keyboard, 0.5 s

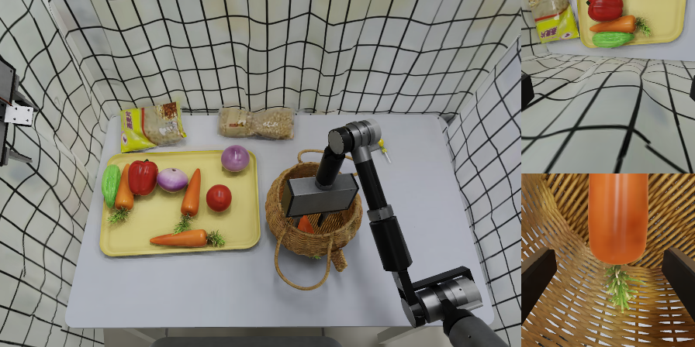R 116 897 363, -11 98 -18, 97 15 20, 57. L -390 536 380, 2 95 30, 0 30 -95, 82. Camera 981, 0 87 49, 100 0 0

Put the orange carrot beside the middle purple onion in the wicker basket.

R> d6 r26 w10 k4 q2 l4
